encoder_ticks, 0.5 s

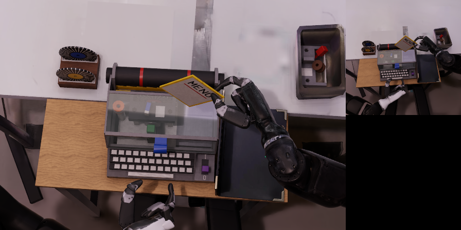R joints -64 -47 61 -22 78 30 -49, 503 -111 255, 34 94 1, 94 -34 -11, 2, tips -28 98 157, -32 128 171, -34 100 113, -51 109 108, -70 116 101. L joints -64 35 -106 -43 128 -6 -56, 336 11 138, 100 -2 -3, -3 -96 -26, 55, tips -11 99 154, -11 178 147, 8 124 97, 22 122 94, 44 125 93. Camera 157 -28 1267, 28 -1 -96, -2 -100 0
1318,1512,2747,1802,2936,2384,1491,2,-28,98,157,-32,128,171,-34,100,113,-51,109,108,-70,116,101,1325,2442,837,1558,3504,1978,1417,55,-11,99,154,-11,178,147,8,124,97,22,122,94,44,125,93

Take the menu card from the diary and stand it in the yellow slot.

1095,1576,2979,1919,2862,2390,1565,0,-28,97,158,-32,128,171,-34,100,113,-51,109,108,-69,116,101,1325,2442,837,1558,3504,1978,1417,59,-11,99,154,-11,178,147,8,124,97,22,122,94,44,125,93
